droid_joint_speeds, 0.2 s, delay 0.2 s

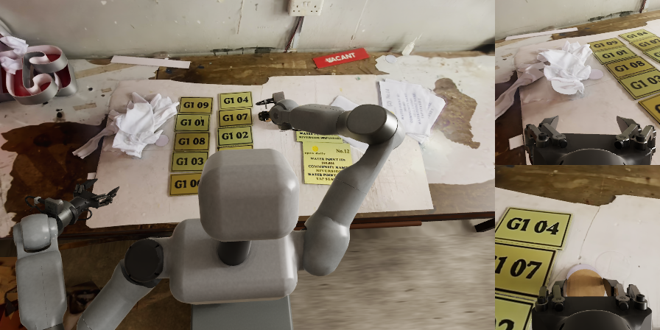R joints 63 59 -118 95 144 -12 22, 657 -158 33, 59 14 -80, 23 -97 0, 57. L joints 134 -49 -113 -123 -52 34 48, 301 451 134, 77 -30 -56, -38 -92 -3, 89. Camera -139 -24 1092, 46 -3 -89, -5 -100 1

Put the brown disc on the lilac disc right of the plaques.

[-0.15, 0.10, 0.03, -0.19, 0.00, -0.01, -0.06, 0.50, 0.00, 0.00, 0.00, 0.00, 0.00, 0.00, 0.00, 0.00]
